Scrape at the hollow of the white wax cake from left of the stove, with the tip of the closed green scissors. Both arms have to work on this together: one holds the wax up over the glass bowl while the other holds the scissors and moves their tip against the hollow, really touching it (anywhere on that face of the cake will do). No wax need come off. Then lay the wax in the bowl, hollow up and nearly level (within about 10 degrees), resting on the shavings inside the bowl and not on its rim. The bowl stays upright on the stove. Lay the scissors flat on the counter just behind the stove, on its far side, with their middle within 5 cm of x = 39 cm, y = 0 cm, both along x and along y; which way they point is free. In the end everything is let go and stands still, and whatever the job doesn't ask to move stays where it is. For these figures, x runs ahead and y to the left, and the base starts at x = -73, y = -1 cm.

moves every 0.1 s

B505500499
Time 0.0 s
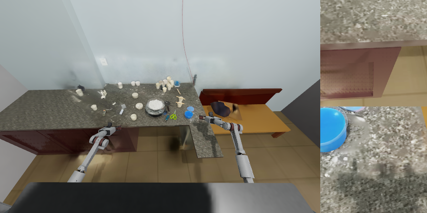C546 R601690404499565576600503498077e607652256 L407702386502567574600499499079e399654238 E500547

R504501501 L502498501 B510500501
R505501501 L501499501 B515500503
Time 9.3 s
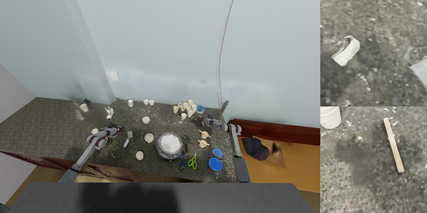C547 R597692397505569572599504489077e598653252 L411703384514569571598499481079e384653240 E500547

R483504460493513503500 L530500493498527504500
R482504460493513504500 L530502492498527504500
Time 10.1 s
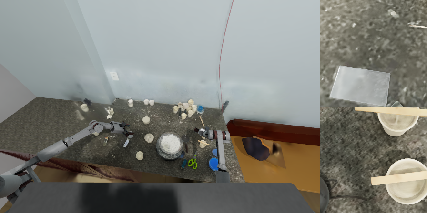C547 R583696358524586545583506445077e567651237 L442705375554578531546503411079e352628277 E500547

R482504459492513504500e499500492 L531499494497527503500
R485504460492513503500 L530498497498526503500
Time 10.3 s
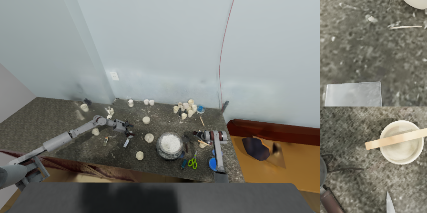C547 R580697350526589538577504436077e566651236 L448705373557580517526502403079e355625287 E500547

R484505460492513503500 L533498496498526503500
R482506460493513503500e496499492 L533499496498526503500
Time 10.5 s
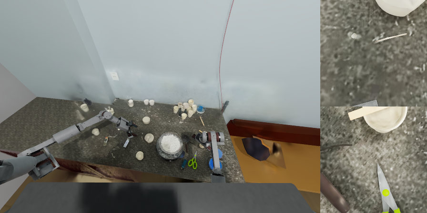C547 R576698340528592529569502428077e562650233 L454706371557582504505501400079e363622296 E500547

R482510461494512504500e507502489 L534499495497526503500
R485513463495509503500 L533500494497527504500
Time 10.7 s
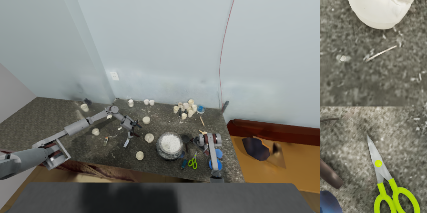C547 R573700332528593523563500422077e563650231 L461706369554583490484498401079e373620305 E500547

R486517464496509503500 L534499494498527503500
R485520465497508504500e510502479 L535499494497526503500
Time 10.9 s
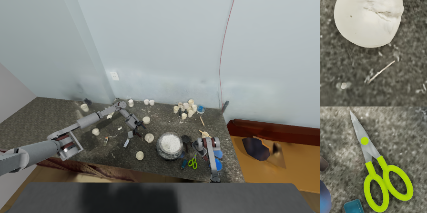C547 R569704324526595518557500418077e562649226 L468707368549584477464496407079e386616313 E500547

R489516472497506503500e520505486 L528499494497520502500
R495511481498503501500 L522497498498514501500
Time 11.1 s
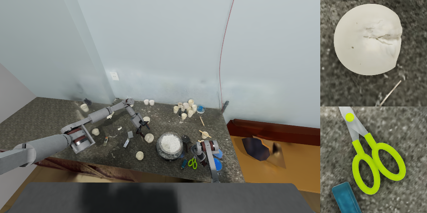C547 R567707319525596515554499416077e565650224 L473706367545584471453494412079e396613318 E500547

R498506491 L512498499500507501500e527495506
R499501497e505501499 L506499500e508503498
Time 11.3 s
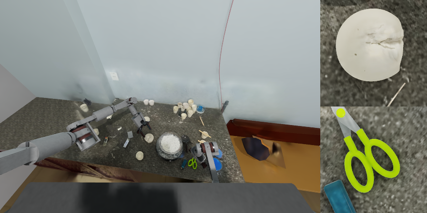C547 R567708317525596515553499415077e566650222 L475706366542585468448493415079e403611319 E500547

Re505502501 L502500499
hold
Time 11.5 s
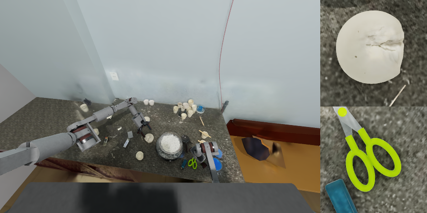C547 R567708317525596515553499415077e566650222 L476706366542585468448493415079e403611319 E500547

hold
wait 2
R498507499499501502500 L498510502501503501500
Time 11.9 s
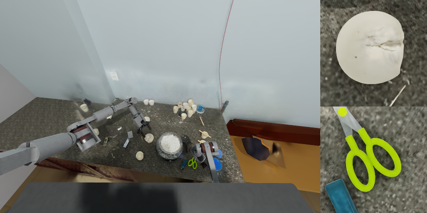C547 R567708317525596515553499415077e566650222 L475708366541585467447493415079e405611319 E500547

R496513497498501503500 L496520504501506503500
R495519495497500504500e515504502 L498522502501507503500
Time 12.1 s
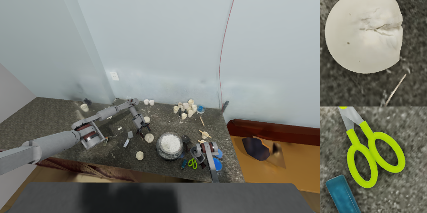C547 R565711317522597513553500415077e568651222 L473713367537586466443492418079e412608321 E500547

R493524494497500506500e519505503 L500522501502507503500
R496524495497500505500 L502517499501503502500
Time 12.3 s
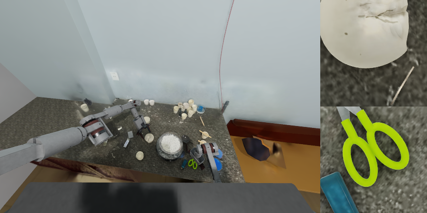C547 R565715316519598512553500415077e571652223 L472717367534588466439493421079e420604323 E500547

R497522495496500505500 L504511496
R497516497497500503500 L506510497
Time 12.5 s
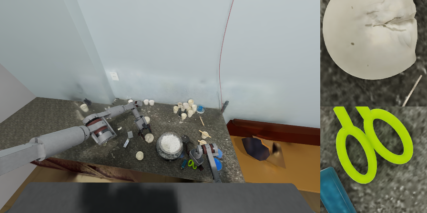C547 R563720315514599509552500415077e572652223 L475718367534588467439494421079e424602323 E500547

R499511499e510513504 L505511495e503514497
R499512500e513515503 L505513496
